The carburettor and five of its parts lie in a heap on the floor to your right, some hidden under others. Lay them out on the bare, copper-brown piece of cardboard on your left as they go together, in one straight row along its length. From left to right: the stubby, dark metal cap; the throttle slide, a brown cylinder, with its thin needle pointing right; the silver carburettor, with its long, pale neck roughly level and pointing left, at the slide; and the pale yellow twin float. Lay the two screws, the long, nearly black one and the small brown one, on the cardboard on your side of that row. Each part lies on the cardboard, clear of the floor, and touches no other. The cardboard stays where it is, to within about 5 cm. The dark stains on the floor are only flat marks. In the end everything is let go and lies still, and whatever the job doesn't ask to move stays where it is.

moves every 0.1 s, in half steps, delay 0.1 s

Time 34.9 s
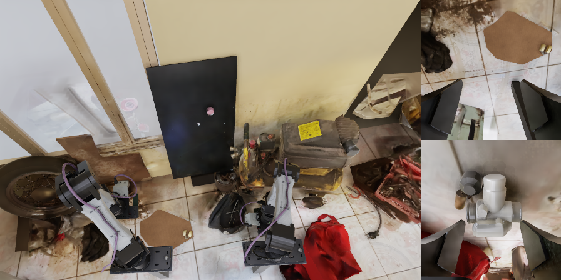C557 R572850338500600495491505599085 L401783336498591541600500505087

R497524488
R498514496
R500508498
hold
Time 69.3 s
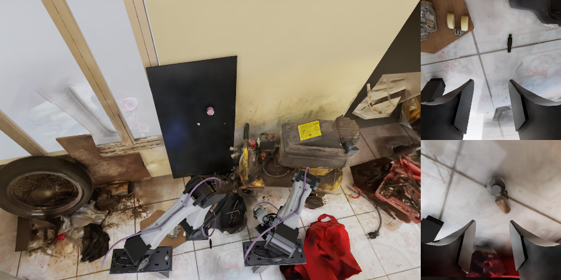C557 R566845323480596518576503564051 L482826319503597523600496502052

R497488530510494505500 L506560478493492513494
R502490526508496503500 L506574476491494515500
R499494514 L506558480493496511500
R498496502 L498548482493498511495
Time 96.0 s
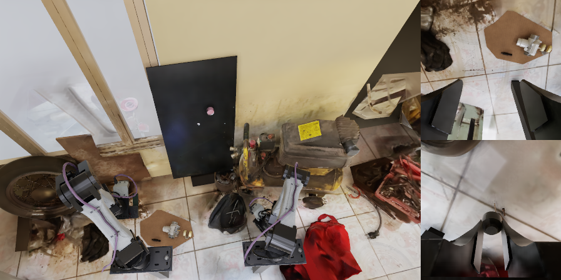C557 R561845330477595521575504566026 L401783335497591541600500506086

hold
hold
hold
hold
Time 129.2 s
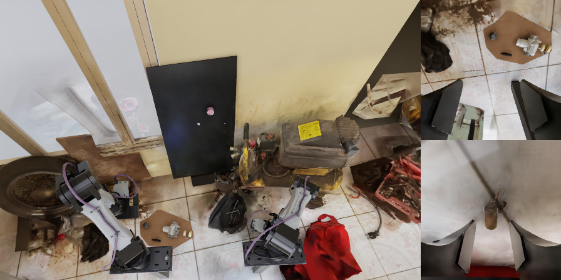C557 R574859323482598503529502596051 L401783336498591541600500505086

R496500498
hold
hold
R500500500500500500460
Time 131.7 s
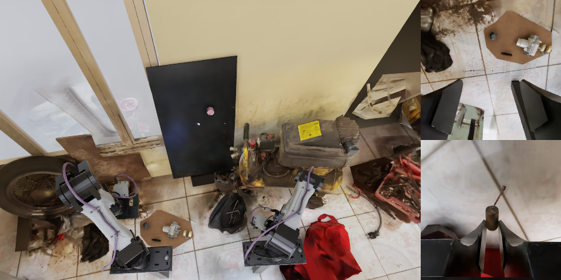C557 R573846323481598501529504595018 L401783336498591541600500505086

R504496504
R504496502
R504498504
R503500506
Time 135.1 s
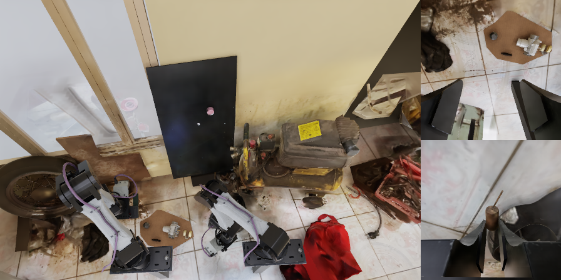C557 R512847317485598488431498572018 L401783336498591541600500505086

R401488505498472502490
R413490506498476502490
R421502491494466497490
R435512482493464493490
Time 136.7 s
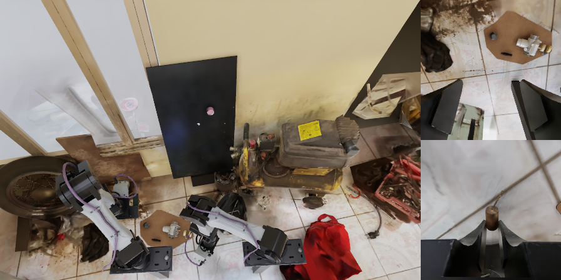C557 R494857315491598482411501547018 L401783336498591541600500505086

R497508494
R495504493
R495502493
R497502494
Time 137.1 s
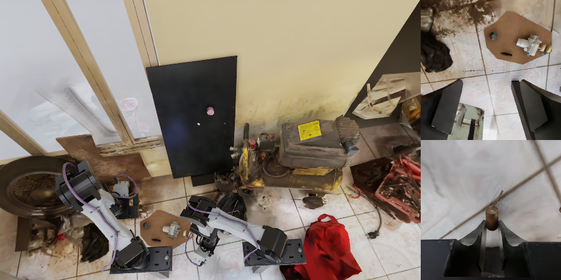C557 R494858315492598481411501546018 L401783336498591541600500505086

R497502494
R501502494
R503500494
R502500496
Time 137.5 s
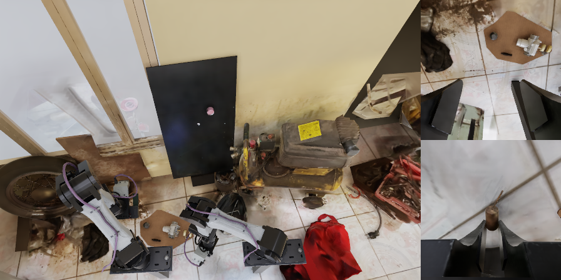C557 R493858315493598481411503546018 L401783336498591541600500505086

hold
hold
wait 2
R488494505502500504514
R477490512501500506506
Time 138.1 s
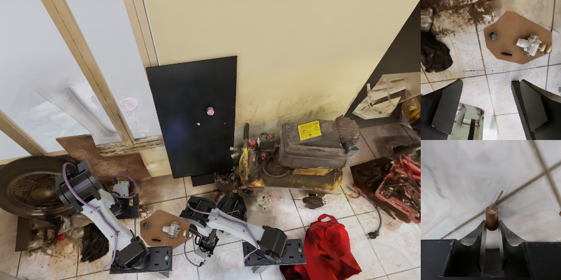C557 R494858314493598480411503546018 L401783336498591541600500505086

R470486515503500506521
R462482521503500508513
R464466521503500508519
R464450519503500508510
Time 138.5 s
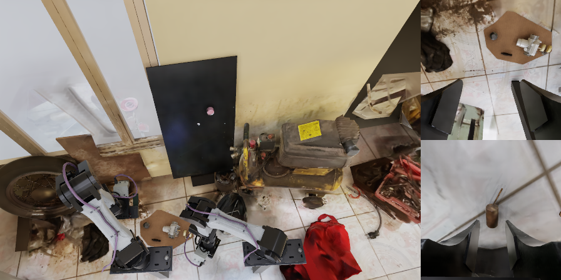C557 R494858314493598480411503546042 L401783336498591541600500505086

R484434525505516509505
R501424530505532509500
R513436535507542511500 L525514492498504500500
R512452543509546513500 L550530484498508500500
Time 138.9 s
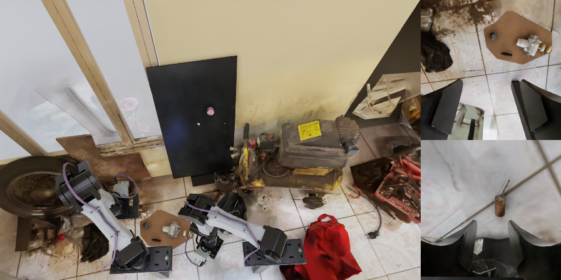C557 R499850313495597478415507552048 L401783336497591541600501505086

R504462549511546515500 L568540478496510500500
R503468551513544515500 L577552475496510500494
R503470553515544515500 L572552476498508502494
R505472555515542515500 L564548484500506502495
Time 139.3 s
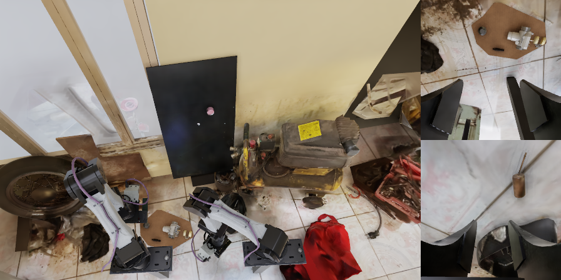C557 R508848313491598480427508568048 L414789331502593538600499497081

R511474555515542513500 L561544489502504504495
R517478556515542513500 L561544493504504504500
R521480554515542511500 L561542493504504504500
R527484553515542509495 L564544486502502504500
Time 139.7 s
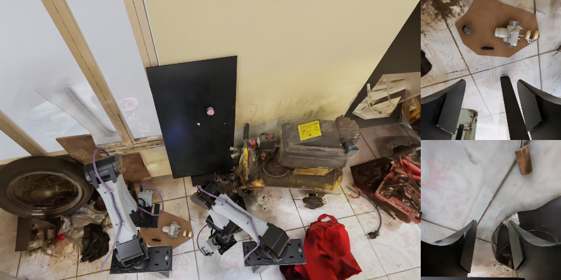C557 R514846316486598483442506581048 L426796329505593536599499488077

R536486549515542507495 L565542488504502504500
R542488544514540505500 L563542490504500502500
R553490539514540503500 L565542492504498502493
R559492533512538501500 L564544500504498502493
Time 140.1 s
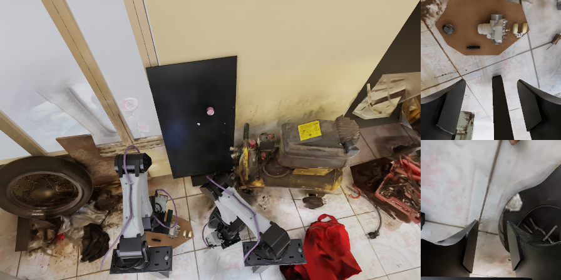C557 R520845321481598488459503591043 L438802325507594534598500481075

R564494528510538501500 L568546498504498502495
R566494528510538499500 L567546490502496502495
R566492528510536499500 L564548482498494504495
R568492528512536497500 L564548478498494504500
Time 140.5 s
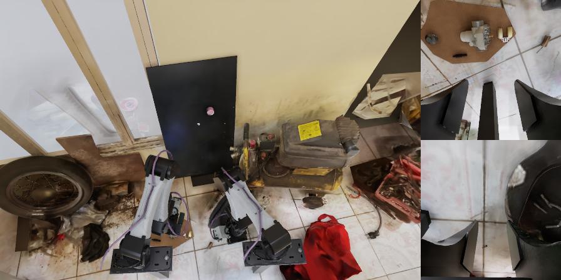C557 R530845323479598492479503598043 L451808325510593536596500474067

R548492522510524497500 L536538479496492504500
R550492521510522497500 L528542462491492507500
R556492521511522495500 L524548452487494511500
R570492520511528495500 L539556447487498511500
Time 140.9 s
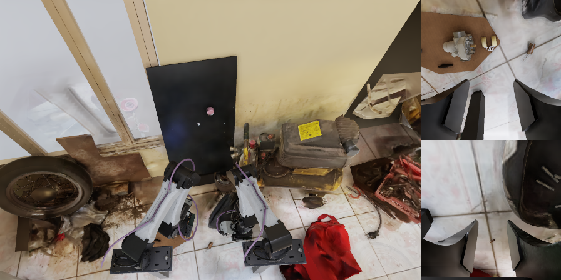C557 R536845325478598496494503600043 L462812326513592538596498472066

R579492519509534495495 L545560442487502511493
R579490517509532493495 L536562439487500513493
R575490517507530493500 L526564440486498517495
R577490515507530493500 L519568444488500517495
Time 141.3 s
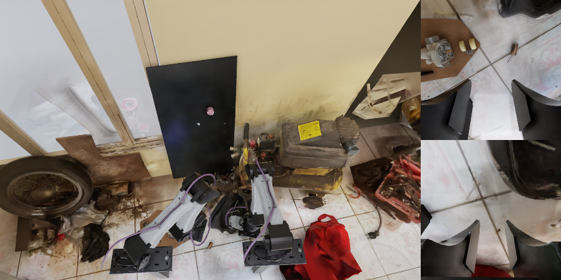C557 R547844327478598502515502599039 L477819321517592535593496465060

R581488515505532492500 L515574447488500519495
R577488517505530492500 L505574450490500519500
R579488519503530492500 L496580455490502519500
R580486525503530490500 L489586461490504521500
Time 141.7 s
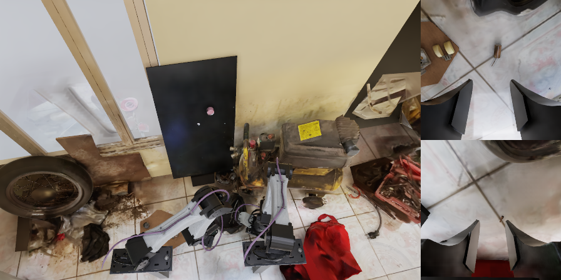C557 R556844326479598505533502594039 L488828317519592533592495460056

R579486533505528490500 L483588466492504521500
R584482544507528489500 L482590474492506521492
R584480548507526489500 L476584478494506520492
R580480545507524489500 L468580479494506520495
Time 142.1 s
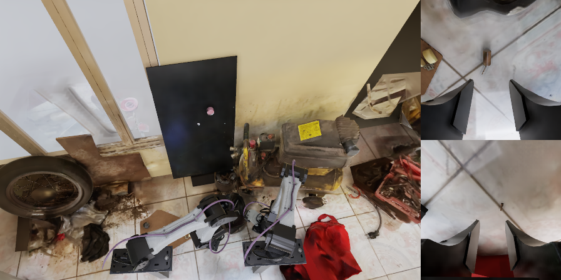C557 R565844328480598508549502587039 L495839317519593531590496457049

R575480541505522488500 L462572476492506519500
R559482533503514490500 L456556474492506519500
R541486518501508492500 L454540474494506518500
R527490509499506492500 L450530473494506518500
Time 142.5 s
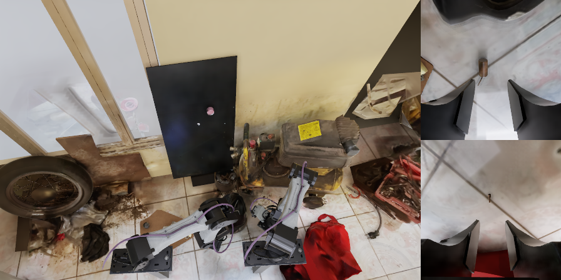C557 R570844330482598510556502583039 L496845317518594530590497457048

R522492504499504492500 L450526473494506518500
R520494500499504492500 L452526476495506516500
R518496498499504494500 L452526476495504516500
R515498493497502494500 L454526476495504516500
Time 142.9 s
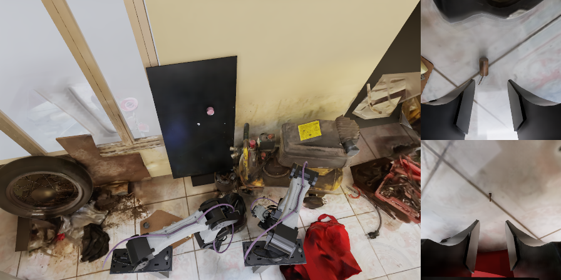C557 R570844330482598510556502583039 L495845316517594530590498456048

R513500487497502494500 L458522478497504514500
R511500485496504496500 L473512486497504510500
R511500487497504494500 L490504497
R513500489497504494500
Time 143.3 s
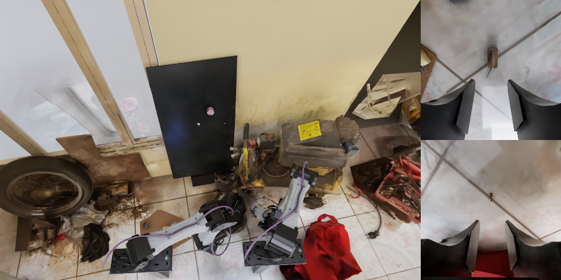C557 R570844329481598509556503583039 L489848313511596527589502454048

R515500491497504494500 L504498504
R515498491497502494500 L502498504
R515498491497502494500 L502498504
R513498493498504496500
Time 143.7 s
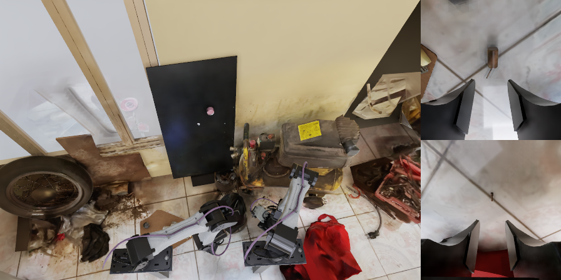C557 R570844328482598509556503583039 L490848313511596527589502454048

R509498495
R504498496
hold
hold
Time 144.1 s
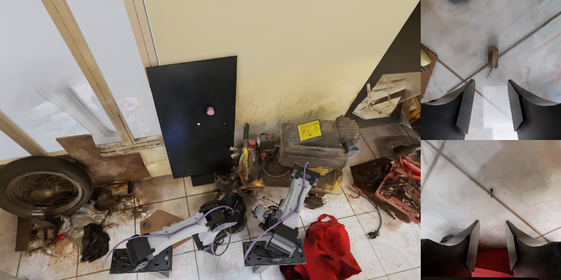C557 R572844328484598508557502582039 L490848313511596527589502454048

hold
L504506502
L506512505502498498500
L506518505
L500522502
L492524497
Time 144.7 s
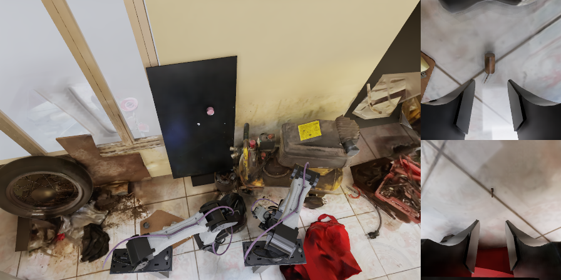C557 R571844327484598508557503582039 L492850315513595528589501454048

R502500504 L490524497498496502500
R502500504 L490520495
R502500504 L488514495
R502500504 L487510493
